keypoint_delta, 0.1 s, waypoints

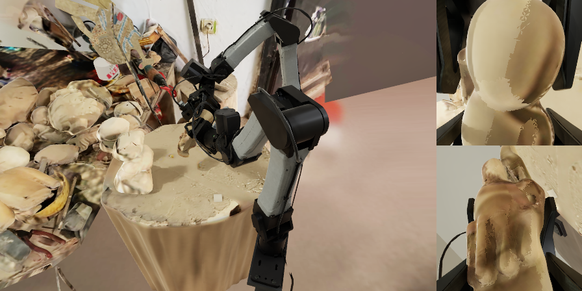R -46 507 790, -5 27 -96, 57 80 19, 58. L -72 535 758, -62 26 74, 56 80 19, 65. Camera 662, 0 61 79, 100 -1 0

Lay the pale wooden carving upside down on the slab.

R500499498526533508479469493 L499497501478463493523529508
